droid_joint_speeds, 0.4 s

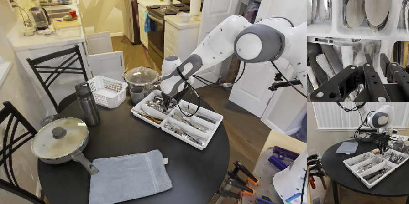R joints -11 49 3 -96 -2 148 -15, 674 -102 64, 5 1 -100, -14 99 0, 20. Camera 198 559 785, 51 -58 -63, -76 -65 -1

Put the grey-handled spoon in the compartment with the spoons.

[0.01, 0.00, -0.01, 0.00, 0.01, 0.00, -0.01, 0.77]
